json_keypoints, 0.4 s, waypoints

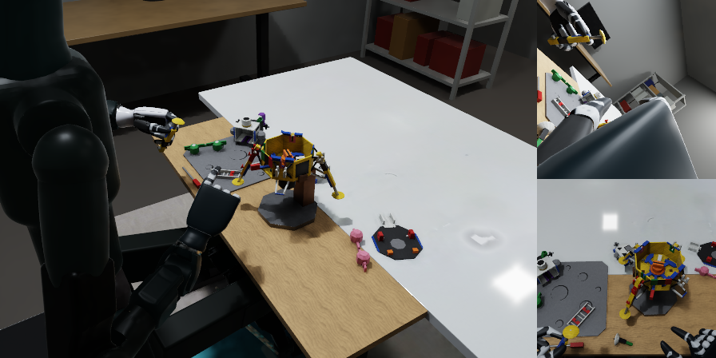R 277 -50 194, 49 84 23, 40 -45 80, 34, tips -29 54 215, -22 103 208, -28 67 143, -46 80 131, -69 90 130. L 266 160 203, 20 -97 14, 97 17 -17, 12, tips 9 78 217, 3 111 213, 16 74 153, 34 84 140, 58 94 142. Camera -34 -789 747, 42 69 -58, 85 -52 -1
{"right": {"points": [218.2, -150.8, 166.2, 265.9, -37.6, 172.0, 287.3, -61.6, 215.1], "thumb": [-28.7, 53.7, 214.6], "index": [-21.7, 103.0, 208.0], "middle": [-28.0, 66.8, 143.2], "ring": [-45.8, 79.9, 130.8], "little": [-69.2, 89.6, 130.0]}, "left": {"points": [241.7, 276.9, 186.6, 280.8, 163.2, 200.2, 250.3, 157.7, 205.7], "thumb": [8.8, 78.3, 216.7], "index": [2.5, 111.3, 212.7], "middle": [15.7, 73.5, 152.9], "ring": [34.2, 84.2, 140.5], "little": [58.2, 94.2, 142.2]}}

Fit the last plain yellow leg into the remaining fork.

{"right": {"points": [230.2, -126.7, 156.0, 264.9, -8.4, 167.2, 297.4, -37.7, 209.8], "thumb": [-28.9, 54.4, 214.6], "index": [-21.7, 102.6, 207.9], "middle": [-27.9, 66.8, 143.1]}, "left": {"points": [242.7, 306.2, 202.3, 283.3, 195.1, 225.1, 264.2, 190.7, 228.8], "thumb": [8.6, 77.8, 216.9], "index": [2.5, 111.6, 212.8]}}
